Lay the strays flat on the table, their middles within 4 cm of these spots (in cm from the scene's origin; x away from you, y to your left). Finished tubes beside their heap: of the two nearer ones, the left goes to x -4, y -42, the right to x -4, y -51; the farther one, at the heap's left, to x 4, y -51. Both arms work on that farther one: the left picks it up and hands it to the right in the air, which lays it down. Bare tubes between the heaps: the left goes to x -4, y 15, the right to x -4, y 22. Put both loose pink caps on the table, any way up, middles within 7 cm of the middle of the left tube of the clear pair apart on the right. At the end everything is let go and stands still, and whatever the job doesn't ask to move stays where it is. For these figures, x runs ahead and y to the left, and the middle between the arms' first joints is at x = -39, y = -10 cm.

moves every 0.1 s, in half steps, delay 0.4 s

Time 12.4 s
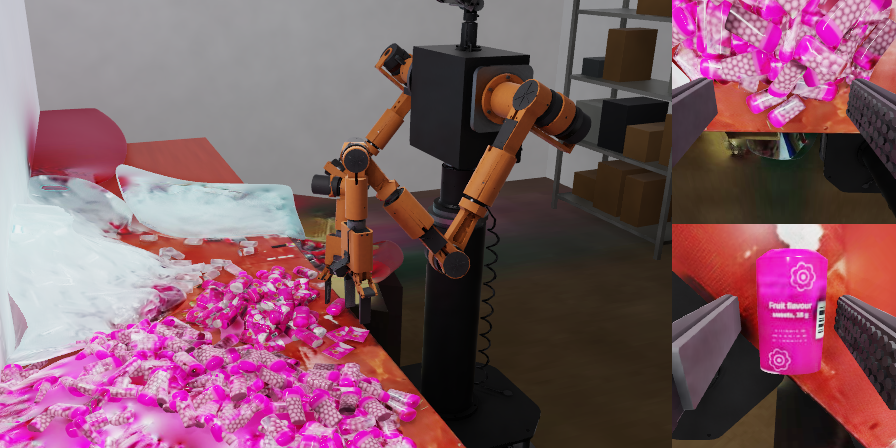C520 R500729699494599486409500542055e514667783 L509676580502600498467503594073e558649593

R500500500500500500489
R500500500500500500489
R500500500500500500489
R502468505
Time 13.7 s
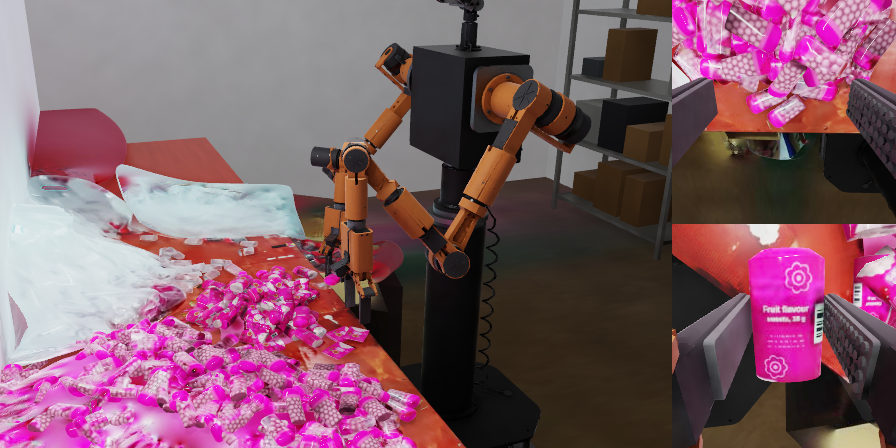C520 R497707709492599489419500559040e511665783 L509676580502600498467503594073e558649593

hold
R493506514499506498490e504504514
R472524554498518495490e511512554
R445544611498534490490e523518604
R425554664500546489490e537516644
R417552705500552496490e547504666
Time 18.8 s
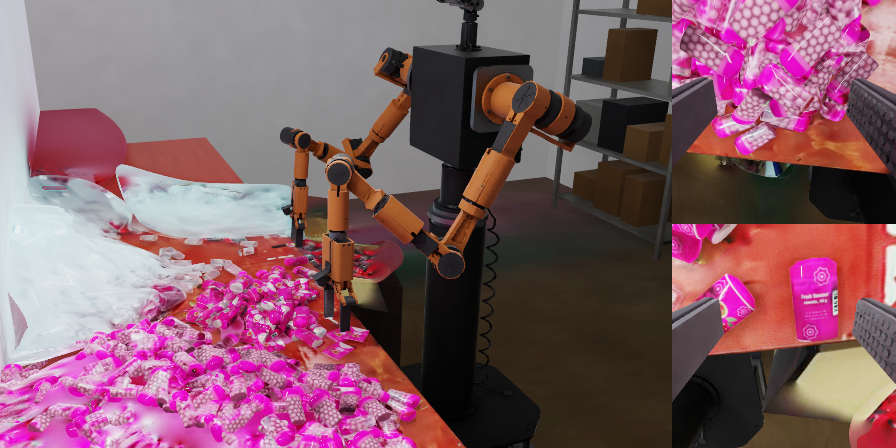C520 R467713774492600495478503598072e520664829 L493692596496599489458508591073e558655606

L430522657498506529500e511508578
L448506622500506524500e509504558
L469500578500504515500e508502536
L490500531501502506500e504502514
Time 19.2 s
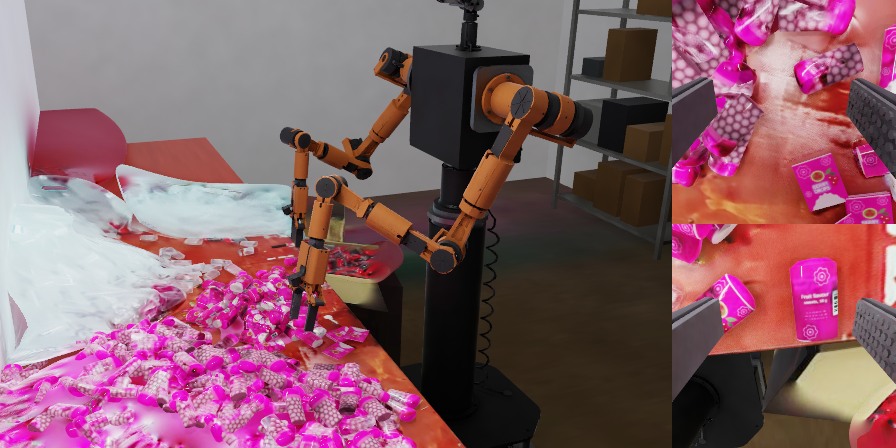C520 R467713774492600495478503598072e520664829 L473706630475595480454506588073e560659624

L498500505
hold
hold
hold
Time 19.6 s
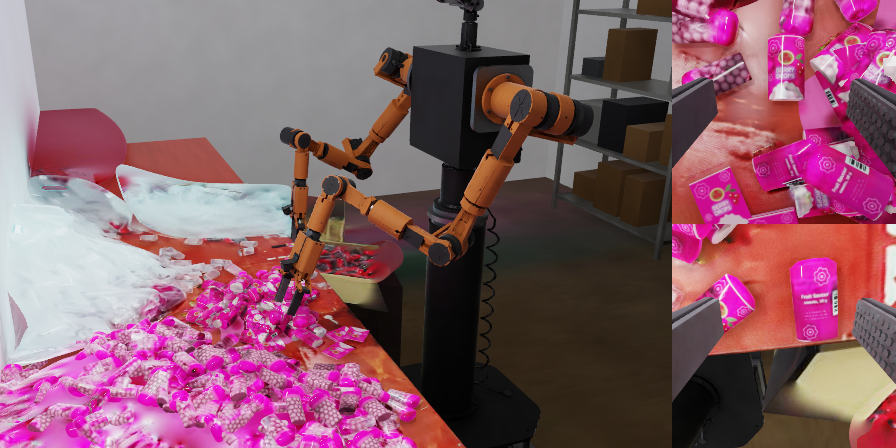C520 R467713774492600495478503598072e520664829 L465706648463591482457500590073e561660634

L499512498500500500483
L499524498500500500483
L498528496500500500488e493498461
L497528497e487496453
L498528495
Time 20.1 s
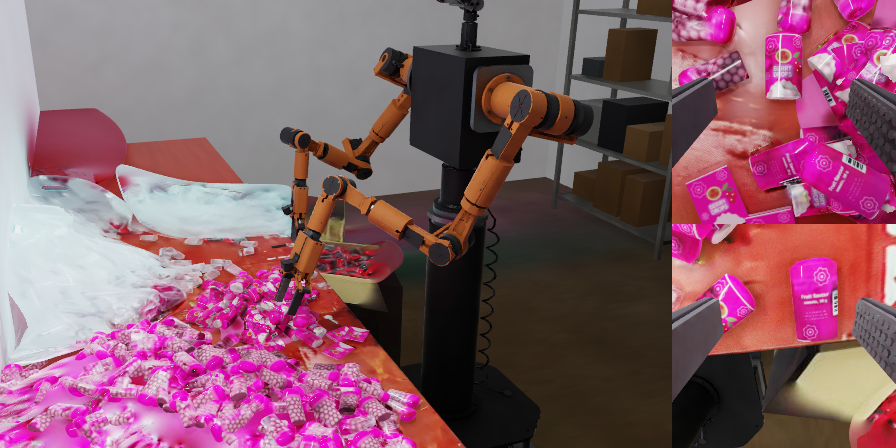C520 R467713774492600495478503598072e520664829 L465707648463591482457500590071e561660634

L498524496
L499524498
L497526497e494496476
L498528496e493496475
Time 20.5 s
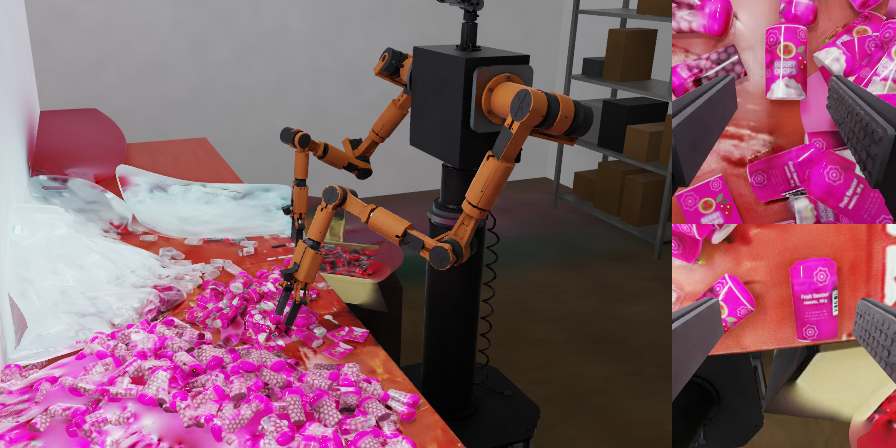C520 R467713774492600495478503598072e520664829 L465713647463591482456500590054e561660628

L498526496
L497528497
L497524499
L494522496
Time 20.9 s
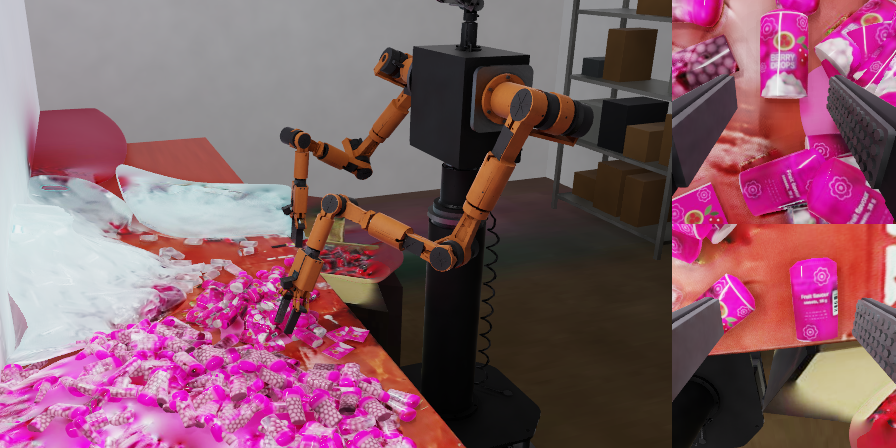C520 R467713774492600495478503598072e520664829 L465719647464591482456500590054e561660626

L491524495
L491526495
L491524495e491494489
L492516497e488492488
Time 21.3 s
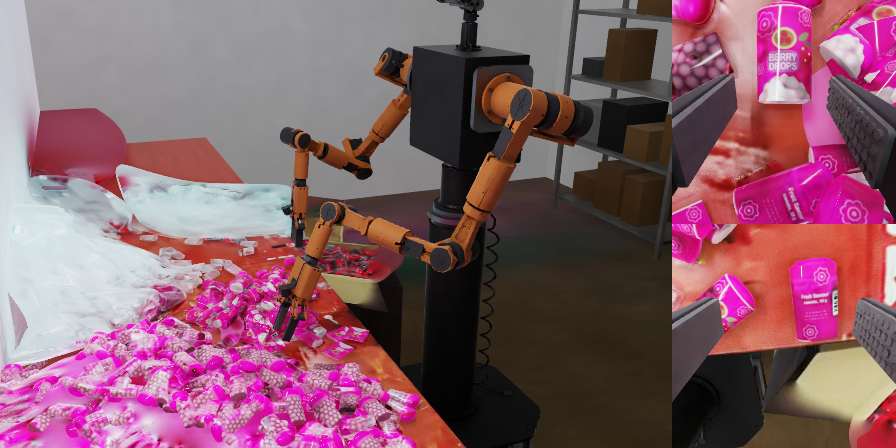C520 R467713774492600495478503598072e520664829 L463724647463591482457500590054e561660624

L494512496
L497506497500500500475
L499502498500500500475
L500500500500500500482
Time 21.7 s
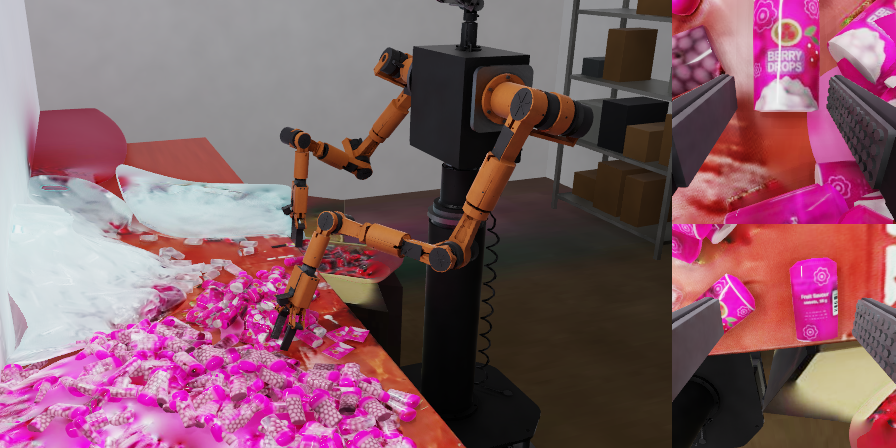C520 R467713774492600495478503598072e520664829 L462729646463591482456500590054e560660624

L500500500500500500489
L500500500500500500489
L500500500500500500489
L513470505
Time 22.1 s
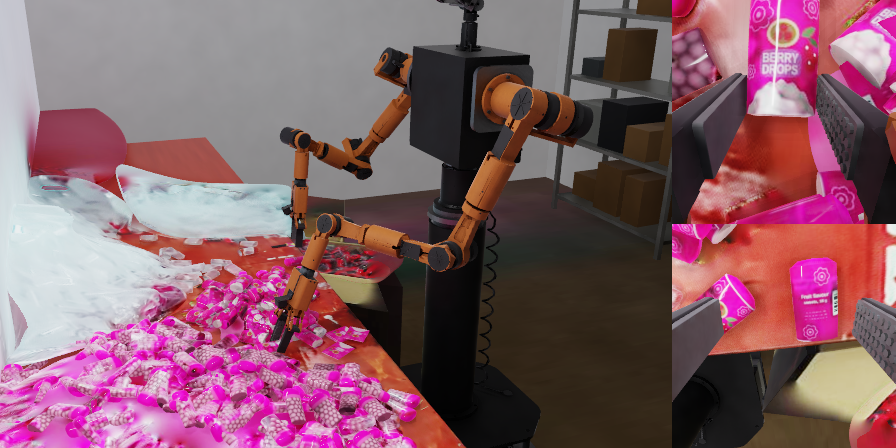C520 R467713774492600495478503598072e520664829 L461730645463591482457500590041e560659623

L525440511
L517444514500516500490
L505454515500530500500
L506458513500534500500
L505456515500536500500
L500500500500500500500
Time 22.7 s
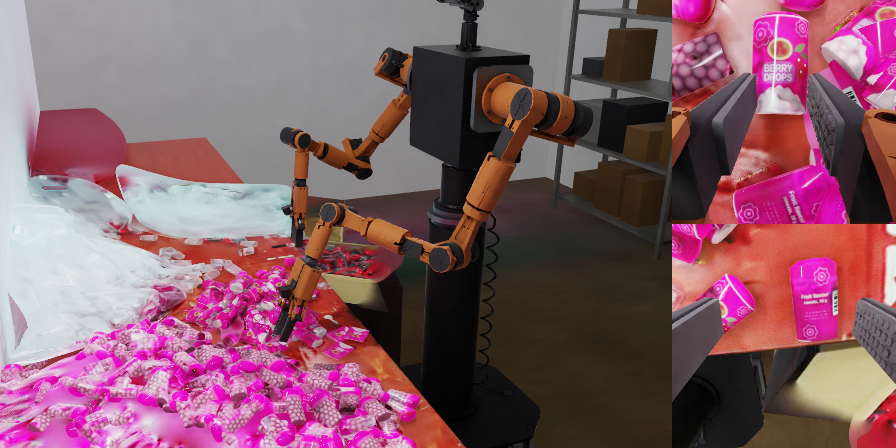C520 R467713774492600495478503598072e520664829 L464720648462591484461500592025e560660621

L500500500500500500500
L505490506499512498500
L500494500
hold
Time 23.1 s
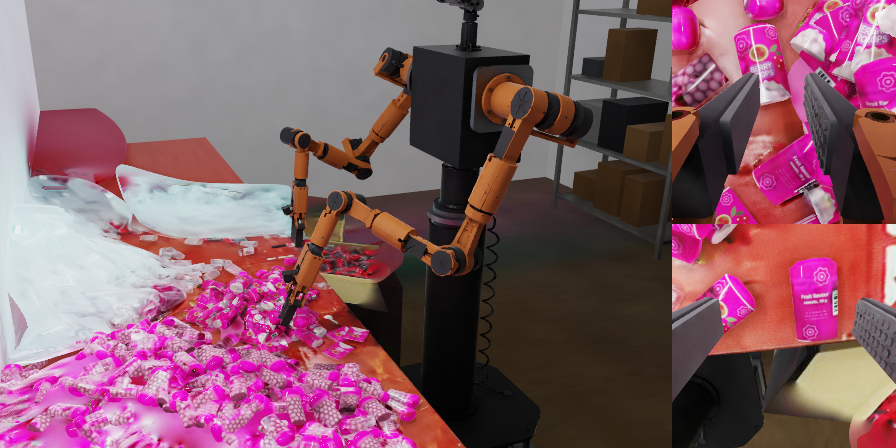C520 R467713774492600495478503598072e520664829 L465715649460591490478501598027e560659615

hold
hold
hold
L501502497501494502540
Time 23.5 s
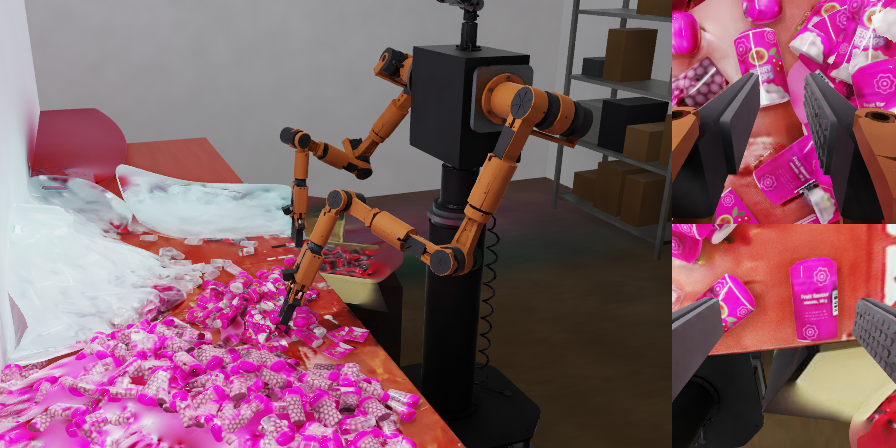C520 R467713774492600495478503598072e520664829 L465714650460591492481501598027e560659615

L502504495501488502540
L502504495500488500534
L502502495500490500516
L501502497500492500506e506506524
L501502497500492500500e506506524
L502502499
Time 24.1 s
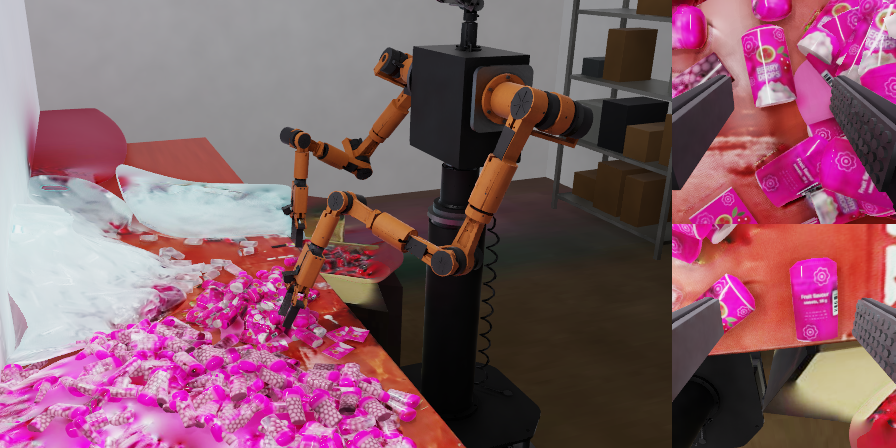C520 R467713774492600495478503598072e520664829 L465714649460591489476501597062e561659616

L501502497500494500500
L500502496500492500500
L500502496500492500500
L500502496500492500500
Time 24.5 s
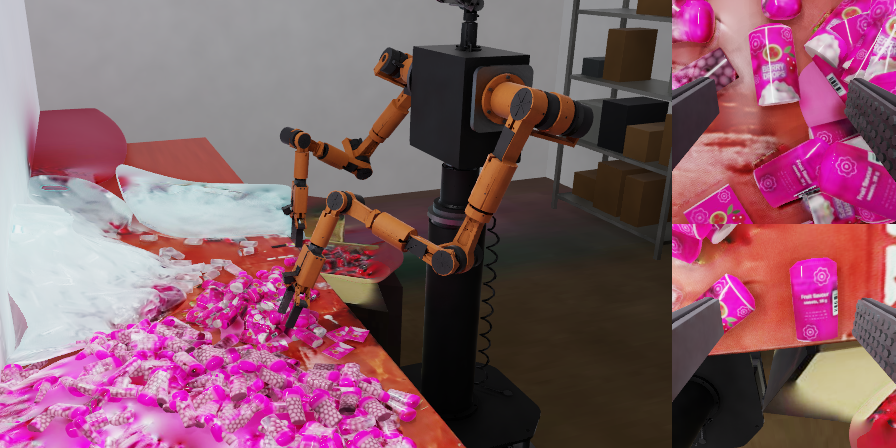C520 R467713774492600495478503598072e520664829 L466715648461591487470501595071e561660619

L501502497500492500500
L503502497500492500500
L502502495500492500500
L501502497500494500500
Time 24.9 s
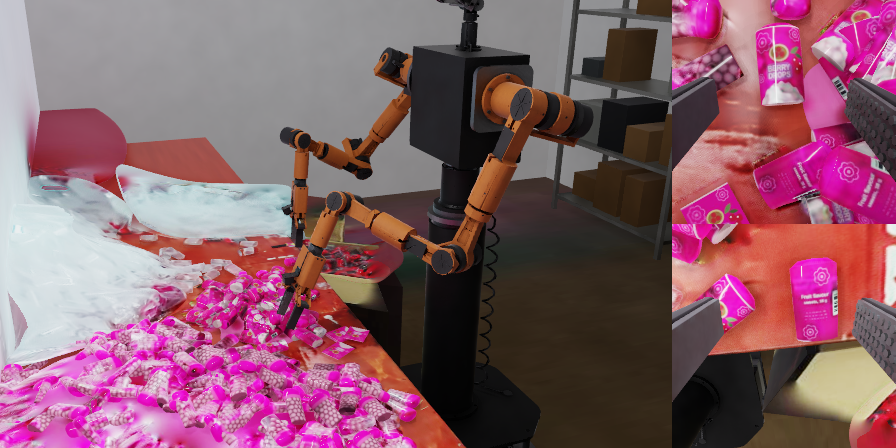C520 R467713774492600495478503598072e520664829 L466715647461591485465501594071e562660621

hold
hold
hold
hold
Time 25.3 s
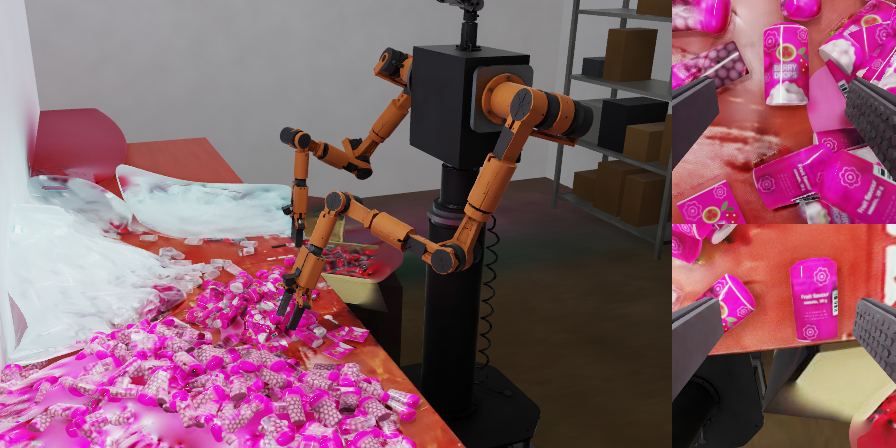C520 R467713774492600495478503598072e520664829 L466715646462591483459501591071e562660622

L500512500500498500483
L499524503500498500483
L499530503500500500487
L499528503
L499526503
